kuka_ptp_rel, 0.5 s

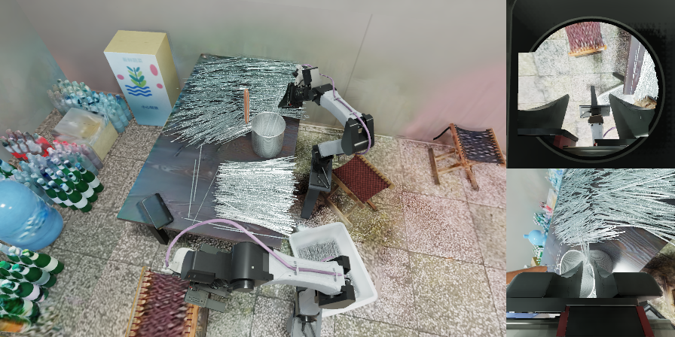R joints -56 55 47 -31 -24 27, 223 -485 692, 74 -36 -57, -67 -46 -58, 22. L joints 10 86 111 -87 6 9, 281 348 806, 49 -2 -87, -1 -100 2, 87. Camera 148 500 1594, 12 -56 -82, -98 -21 0

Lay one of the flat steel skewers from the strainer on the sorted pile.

R: PTP_REL {A1 -0.22, A2 -0.15, A3 -0.27, A4 0.14, A5 -0.38, A6 0.03}
R: GRIP(10.7)
